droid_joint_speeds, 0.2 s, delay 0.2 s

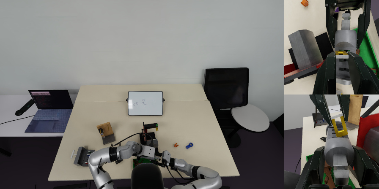R joints -48 -82 89 -19 63 -40 19, 229 -46 118, 32 94 -7, 94 -33 -3, 36. L joints -100 50 -66 -25 -55 55 -40, 236 -25 159, 6 -52 -85, -93 28 -24, 16. Camera -55 12 1009, 67 -2 -75, -5 -100 -2

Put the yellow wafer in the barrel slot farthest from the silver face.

[0.00, 0.00, 0.00, 0.00, 0.00, 0.00, 0.00, 1.00, 0.04, 0.10, 0.00, -0.12, -0.04, -0.02, 0.03, 1.00]
